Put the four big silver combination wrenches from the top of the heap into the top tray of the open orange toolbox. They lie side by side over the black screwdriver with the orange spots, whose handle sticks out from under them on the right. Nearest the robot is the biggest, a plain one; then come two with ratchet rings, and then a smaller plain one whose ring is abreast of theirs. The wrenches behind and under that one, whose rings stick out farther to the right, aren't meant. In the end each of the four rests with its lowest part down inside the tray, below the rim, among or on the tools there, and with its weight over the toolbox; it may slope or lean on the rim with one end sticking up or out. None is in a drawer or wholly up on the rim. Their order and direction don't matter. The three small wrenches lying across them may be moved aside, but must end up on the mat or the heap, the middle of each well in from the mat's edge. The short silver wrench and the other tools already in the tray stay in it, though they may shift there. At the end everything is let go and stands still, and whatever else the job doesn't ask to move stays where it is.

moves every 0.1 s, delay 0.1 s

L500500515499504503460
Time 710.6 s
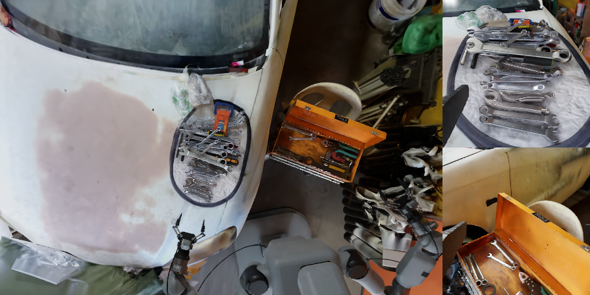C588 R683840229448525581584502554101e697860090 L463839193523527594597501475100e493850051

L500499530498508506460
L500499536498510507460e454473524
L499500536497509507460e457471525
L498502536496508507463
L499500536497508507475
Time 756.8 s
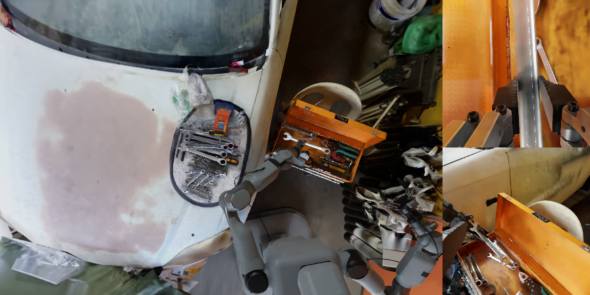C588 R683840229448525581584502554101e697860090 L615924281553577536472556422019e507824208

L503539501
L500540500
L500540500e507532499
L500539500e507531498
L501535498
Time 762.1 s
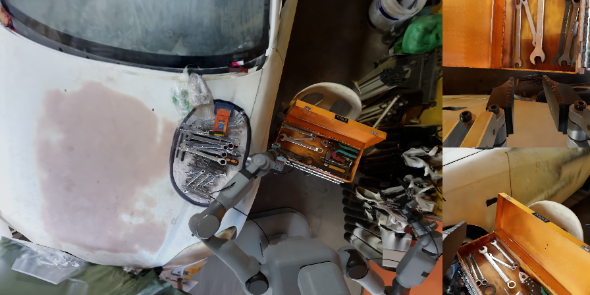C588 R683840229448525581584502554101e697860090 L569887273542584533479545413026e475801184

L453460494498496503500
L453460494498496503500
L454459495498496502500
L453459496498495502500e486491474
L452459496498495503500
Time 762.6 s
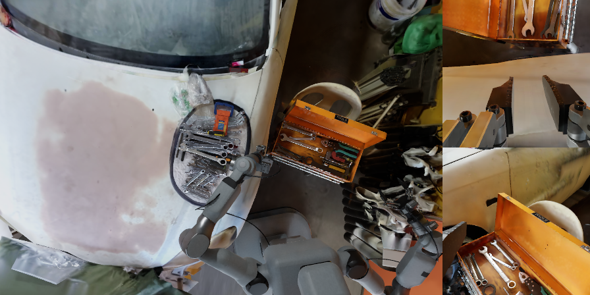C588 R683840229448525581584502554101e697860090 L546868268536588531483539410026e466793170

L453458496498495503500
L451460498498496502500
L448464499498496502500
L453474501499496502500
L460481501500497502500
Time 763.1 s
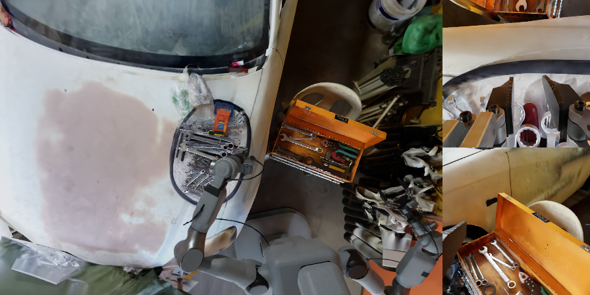C588 R683840229448525581584502554101e697860090 L522850265530591529487534407026e462789160

L464487500499498501500
L463490501499498501500
L461493503e500492492
L461495502499498500500e501491492
L459498503499497501500
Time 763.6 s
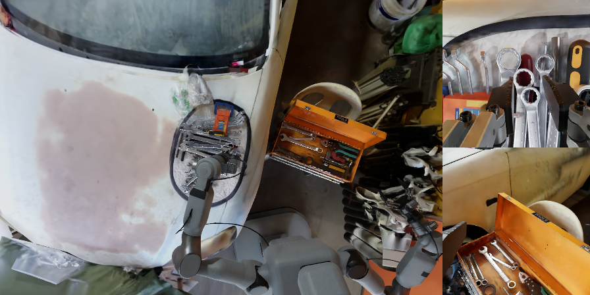C588 R683840229448525581584502554101e697860090 L505844265528592528488533406026e461788156

L461500504
L461502504
L462505503
L466507503e502496500
L472506503e504493500
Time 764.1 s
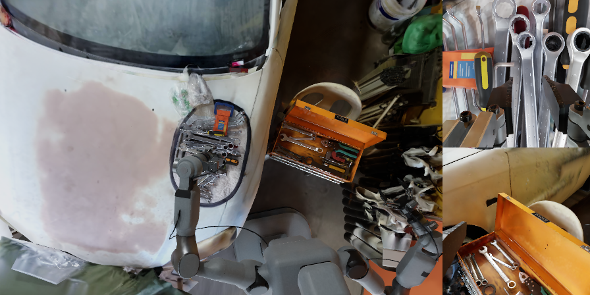C588 R683840229448525581584502554101e697860090 L487844267527592529489532406026e460788155

L475504503
L483501502
L487503501
L489503501e505493502
L489503501e506490501
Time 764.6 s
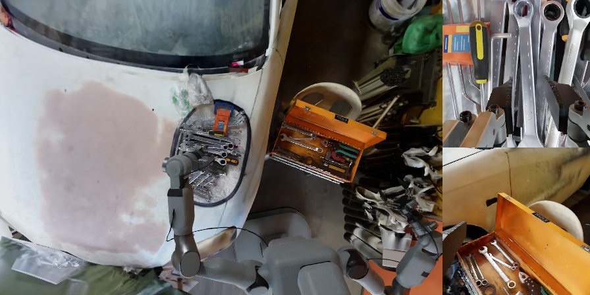C588 R683840229448525581584502554101e697860090 L478846267527592529490532406026e461787155

L489501501
L491501501
L494501501
L494502500
L494502500e506491502
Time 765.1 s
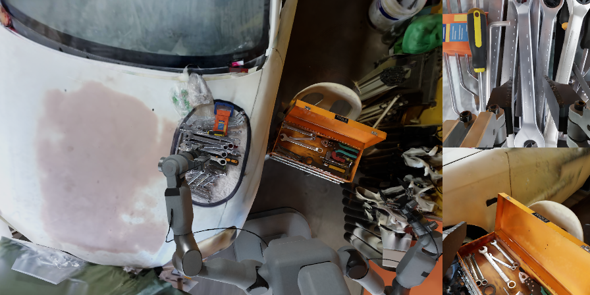C588 R683840229448525581584502554101e697860090 L474846268527592529490532406026e463785156

L494502500e508489502
L494501500
L497500500
hold
hold
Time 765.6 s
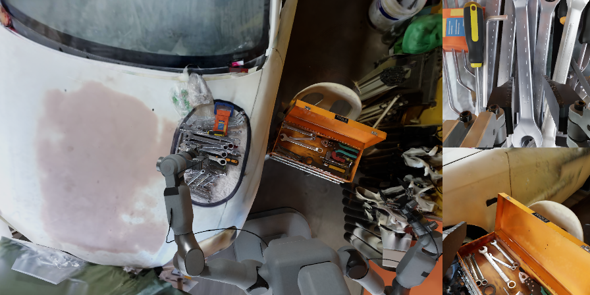C588 R683840229448525581584502554101e697860090 L473847268527592528490532406026e464783156

hold
L502508503
L504516505
L506521503
L505519502
L503511501e505495504
L502509501e506493504
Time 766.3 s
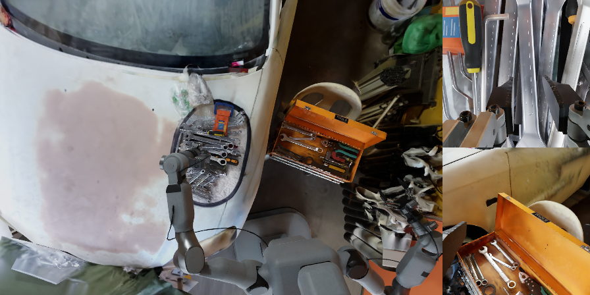C588 R683840229448525581584502554101e697860090 L474853270527592529490533406026e464783157

L501508501
L502508501
L502508501
L502508500
L502508500
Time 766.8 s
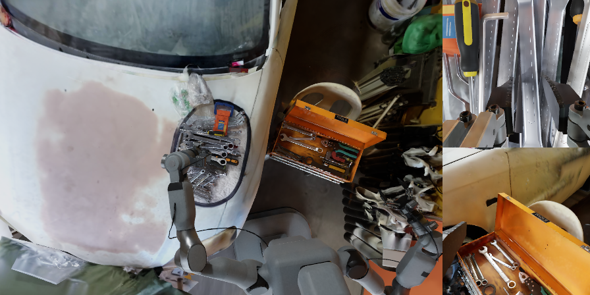C588 R683840229448525581584502554101e697860090 L475856271527592529490533406026e466782159

L502508500e505495503
L501507500e506494504
L500504499
hold
hold
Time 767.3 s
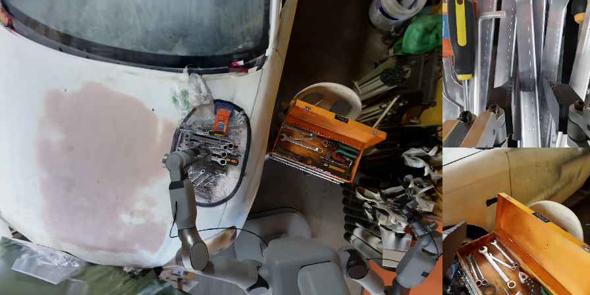C588 R683840229448525581584502554101e697860090 L476858271527592529490532406026e467781160

hold
L500501500500500500475
L500500500500500500474
L500500500500500500484
L500500500500500500486
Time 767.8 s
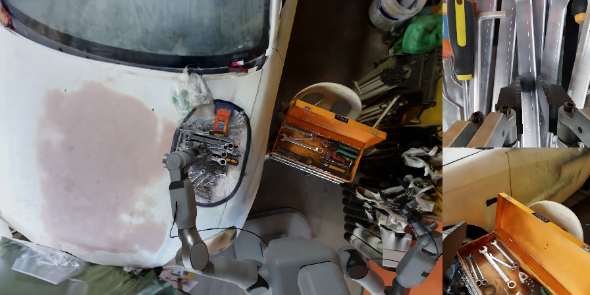C588 R683840229448525581584502554101e697860090 L476858271527592529490532406014e467781160

L500500500500500500486
L500500500500500500486
L500495500
L500490500
L500471501
L500454502
L499464505
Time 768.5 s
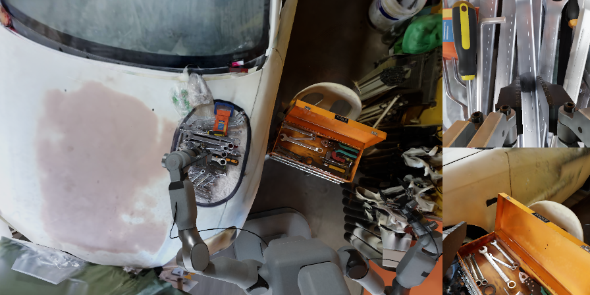C588 R683840229448525581584502554101e697860090 L476852270527593527490530405014e468779160

L498485504
hold
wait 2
L514500498501501499490
L529500497502502498490
L538498497503504498490
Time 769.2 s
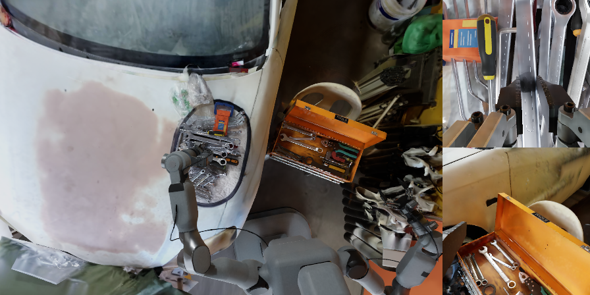C588 R683840229448525581584502554101e697860090 L479846271527592529490533406014e469777159

L539498496503504498490
L539498496503503498490
L538498496503503498490
L539498496503504498490
L539498496503504498490
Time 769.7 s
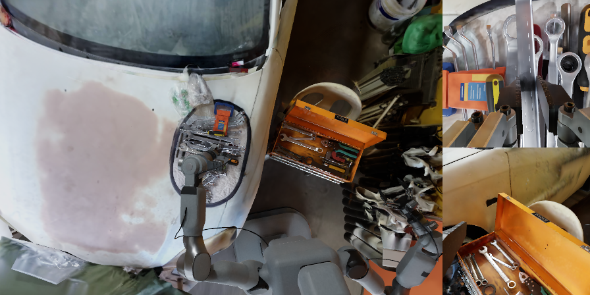C588 R683840229448525581584502554101e697860090 L498846270532589532486538408014e469774154

L538499496503504498490
L539498496503504498490
L540498496503504498490
L540498496503504498490
L539498496502503497490
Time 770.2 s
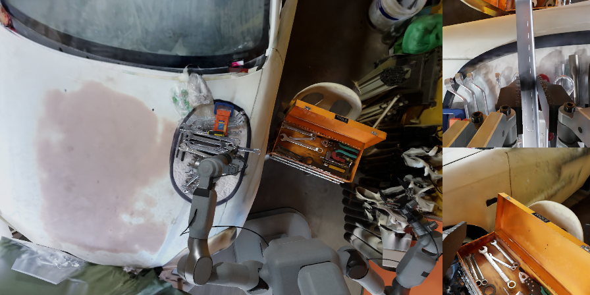C588 R683840229448525581584502554101e697860090 L516846268537586534482543411014e470773153

L539499496502503497490
L538499497503504498490
L539500496503504498490
L539501497503503498490
L538502497503503498490
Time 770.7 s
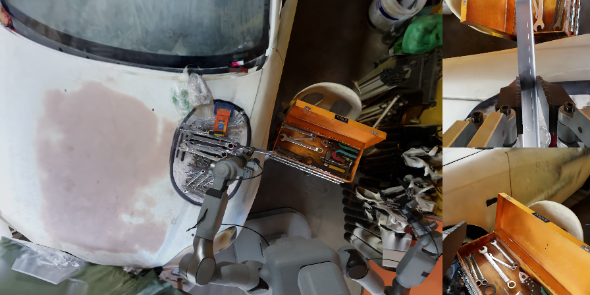C588 R683840229448525581584502554101e697860090 L534846267542583536480548414014e472771154

L538504497502503498490e503503510
L539507498502503498490e503504512
L539508499502504498490
L538510499502504499490
L537511500502503499490
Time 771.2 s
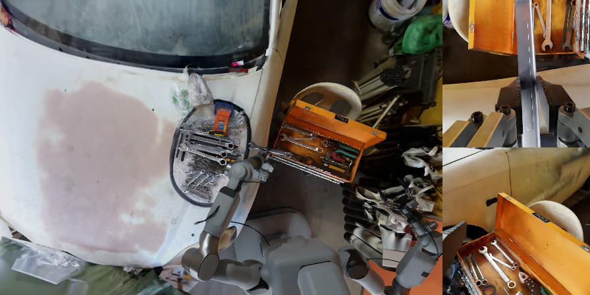C588 R683840229448525581584502554101e697860090 L553849267546580538478552417014e475771159

L537512499502503498490
L535514501502502498490
L534516502501502499490
L535517502501502499490
L533519503501502499490e509510523
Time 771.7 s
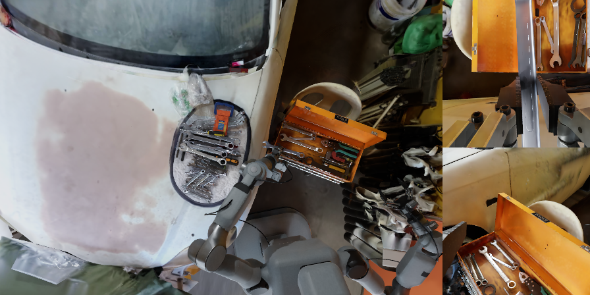C588 R683840229448525581584502554101e697860090 L570855268549578539476555420014e480771167

L531522504501502499490e509512524
L531522505
L529523506501502499490
L527524508
L525526509
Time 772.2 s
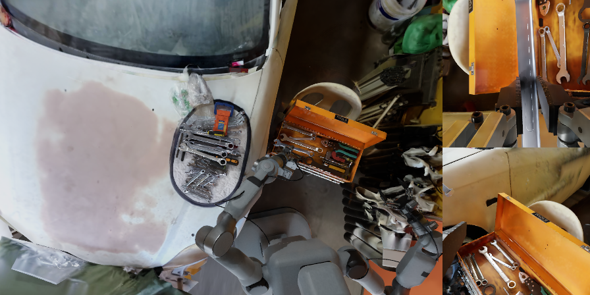C588 R683840229448525581584502554101e697860090 L584866271551576539474557422014e487776179

L523527510
L522528511
L520528511e511522523
L520528511e510525522
L521528511
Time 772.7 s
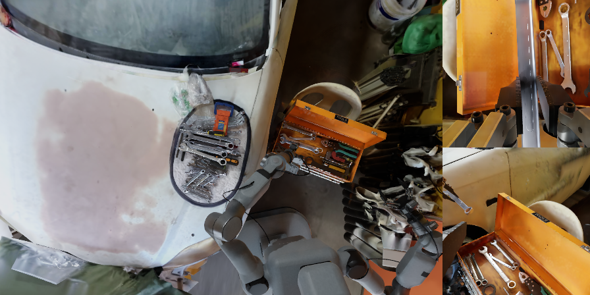C588 R683840229448525581584502554101e697860090 L595880276551577539474557422014e495783190

L521528511
L518530511
L517531512e510531519
L516532510e507534517
L517531508
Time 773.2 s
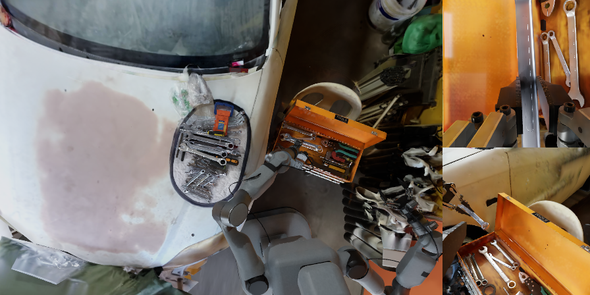C588 R683840229448525581584502554101e697860090 L603896281551577539474557422014e501795200

L516532508
L514533509
L511535508e506537511
L509535507e502541509
L510535505
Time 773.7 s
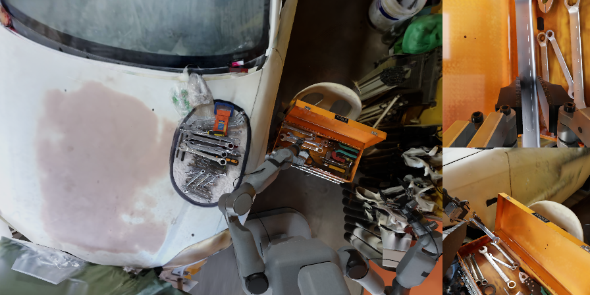C588 R683840229448525581584502554101e697860090 L610912284551577539473557423014e507810207

L508535505
L507536504
L503537504e504537503
L503537503e502539501
L503536502
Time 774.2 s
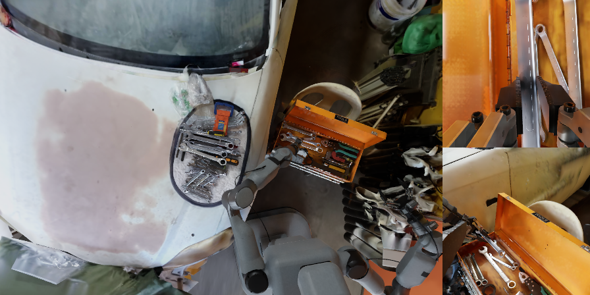C588 R683840229448525581584502554101e697860090 L613930286551577539473557423014e510826209

L503536503
L502535502
L501532502
L500527502
L501521502
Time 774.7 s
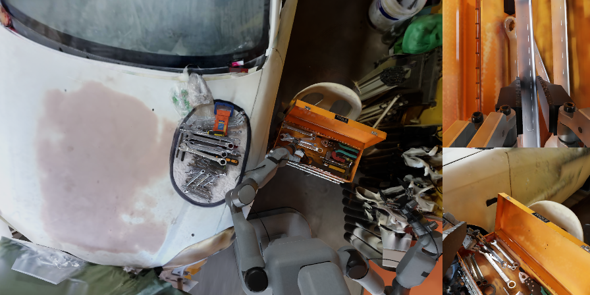C588 R683840229448525581584502554101e697860090 L613947287552576539474557422014e514839209

L501515502
L501512502
L502510502
L501509501
L502507501
